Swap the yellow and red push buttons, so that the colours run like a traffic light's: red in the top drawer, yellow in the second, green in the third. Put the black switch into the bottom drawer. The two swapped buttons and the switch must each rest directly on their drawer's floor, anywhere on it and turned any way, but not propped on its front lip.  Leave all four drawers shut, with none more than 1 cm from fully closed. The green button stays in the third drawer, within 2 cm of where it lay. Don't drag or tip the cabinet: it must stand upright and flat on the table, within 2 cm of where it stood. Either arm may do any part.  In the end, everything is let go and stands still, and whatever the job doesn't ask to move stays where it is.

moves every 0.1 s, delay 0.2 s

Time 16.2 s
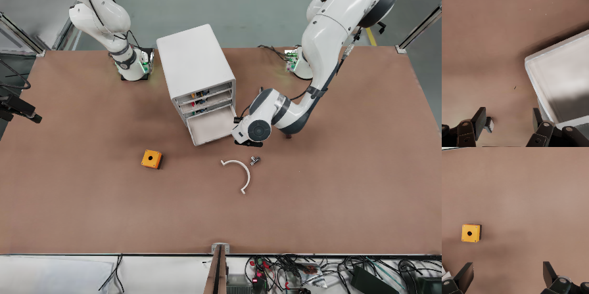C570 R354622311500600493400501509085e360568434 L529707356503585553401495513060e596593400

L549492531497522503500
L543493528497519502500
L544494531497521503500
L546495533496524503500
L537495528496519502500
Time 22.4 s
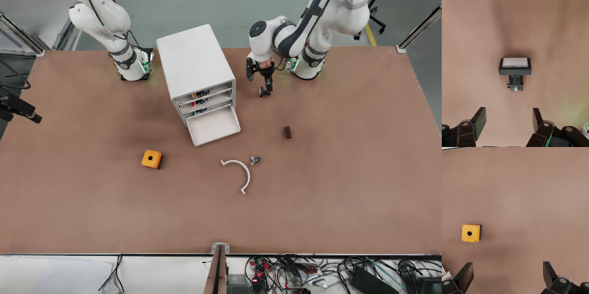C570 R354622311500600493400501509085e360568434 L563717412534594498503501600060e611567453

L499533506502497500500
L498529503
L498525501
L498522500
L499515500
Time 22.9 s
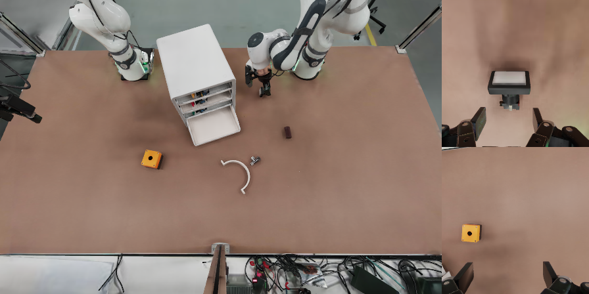C570 R354622311500600493400501509085e360568434 L564728414534594500500500600060e604569440

L500509500
L500504499
L501501498
L501501498499500500460
L502501498499500500460
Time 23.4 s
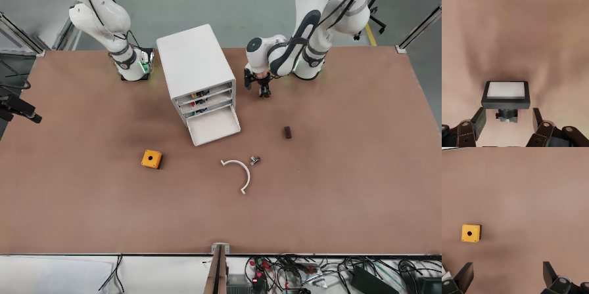C570 R354622311500600493400501509085e360568434 L563733414534594502500498600060e601572433

L501501499499500500460
L501502500499499500460
L501502501499500500472
L501502502500500500476
L501492502500500500476
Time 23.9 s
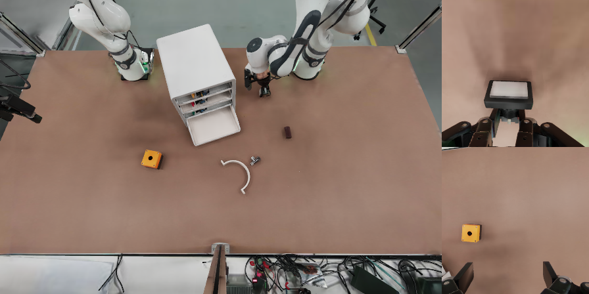C570 R354622311500600493400501509085e360568434 L563733413534594501499499600025e601572433

L501481502500500500476
L501461501
L501441500500499500490
L501427490498493499490
L502421481496486499490
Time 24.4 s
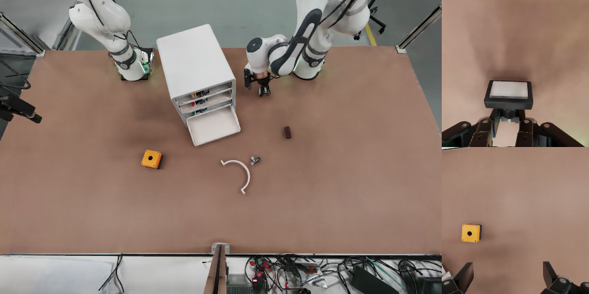C570 R354622311500600493400501509085e360568434 L563732414534594503498498600025e602572434

L502433478497481500490
L501448478499477500490
L501465479501475501490
L501477480502472500490
L499484481503471500490
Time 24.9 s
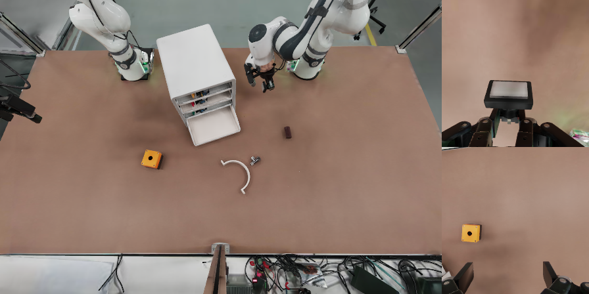C570 R354622311500600493400501509085e360568434 L562710406534594506478502597025e612567452

L496488483504471501490
L493491484505471501490
L491494484505471501490
L490495484506471501490
L489495484506471501490
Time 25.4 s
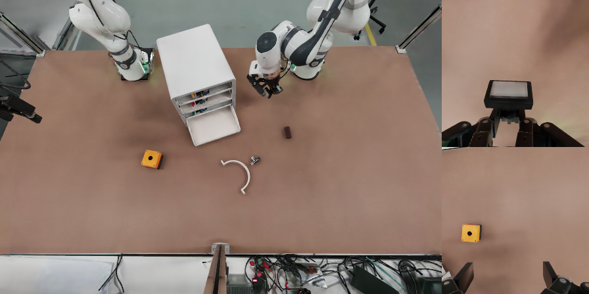C570 R354622311500600493400501509085e360568434 L563705396529595514446504584025e612567449

L489494484506472501490
L490494485505474502490
L490493490505479502490
L490493493505482502490
L490492496505485502490
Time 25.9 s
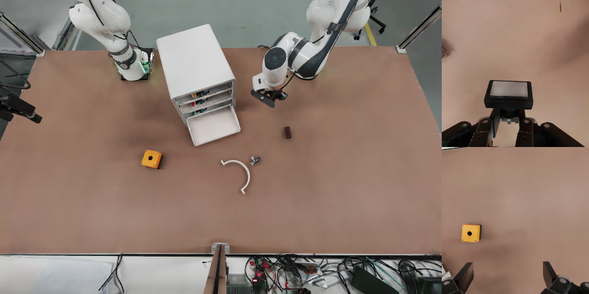C570 R354622311500600493400501509085e360568434 L562705387522595523421504561025e611568441

L490492497505487502490
L491492498505488502490
L491493500505491502490
L491493500505491502490
L491493500505490502490
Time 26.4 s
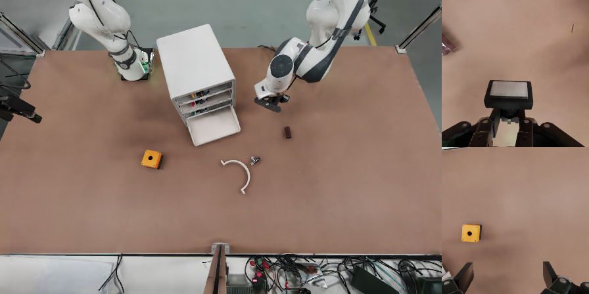C570 R354622311500600493400501509085e360568434 L562705383518595526412503547025e611569437

L491492501505492502490
L492492503505495502490
L492492505505497502490
L492493506505498502490
L492493507505498502490
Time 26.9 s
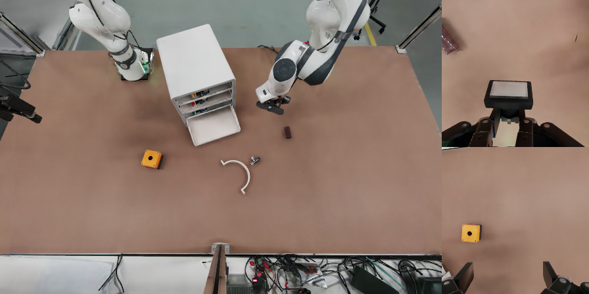C570 R354622311500600493400501509085e360568434 L562705381516595528409503541025e611569436

L492493507505498503490
L493494505504499502490
L495496503
L497498502
L498500501
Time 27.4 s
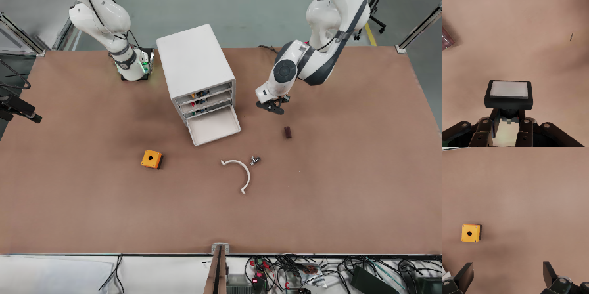C570 R354622311500600493400501509085e360568434 L560703382514594531407501538025e611569435

hold
hold
hold
hold
hold
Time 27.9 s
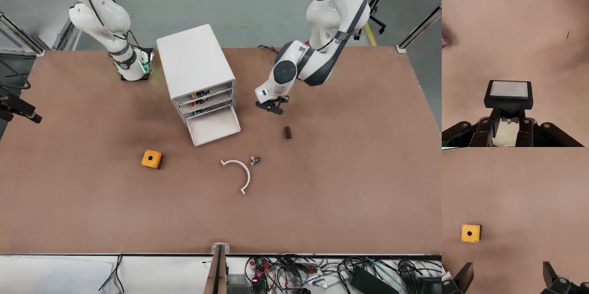C570 R354622311500600493400501509085e360568434 L559703382513594532408500539025e611569435

hold
L497499496499497500490
L493499491499493500490
L484499482499487500490
L476500474499481500490
L467501470500480499490
L461503469500480499490
L458504471501481499490
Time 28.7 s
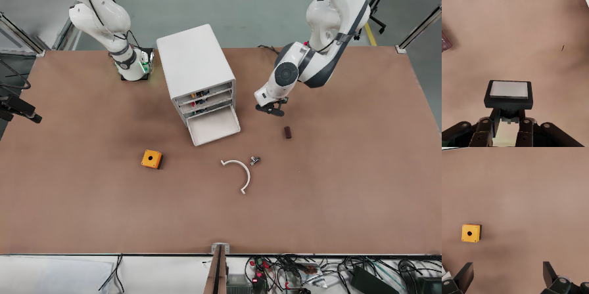C570 R354622311500600493400501509085e360568434 L555702378509594533404499528025e610570432

L455505475501484499490
L452505480501486499490
L449504484501488499490
L461503491501492498490
L460502493501494498490
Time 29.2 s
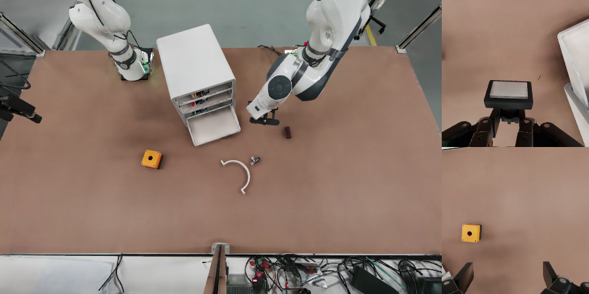C570 R354622311500600493400501509085e360568434 L541702367501594534400498509025e607575421

L459502494501495498490
L454503493500496498490
L464503494500497498490
L462505495499498497490
L461505494499499497490
